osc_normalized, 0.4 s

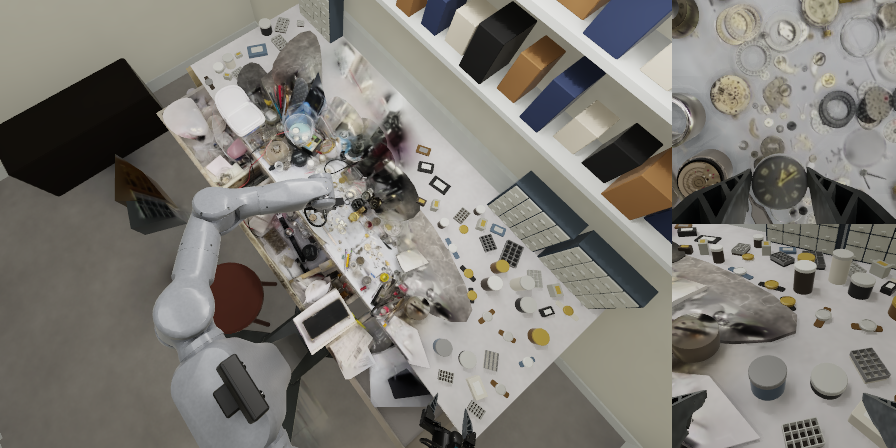R 371 -393 204, 78 32 -54, 40 -92 4, 82. L 465 325 57, 5 8 -100, 87 -48 1, 29. Camera 262 -3 1187, 17 22 -96, 79 -61 0

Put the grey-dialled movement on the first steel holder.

[0.000, 0.000, 0.000, 0.000, 0.000, 0.000, -0.99, -0.156, 0.134, -0.005, -0.003, 0.003, -0.027, 0.46]
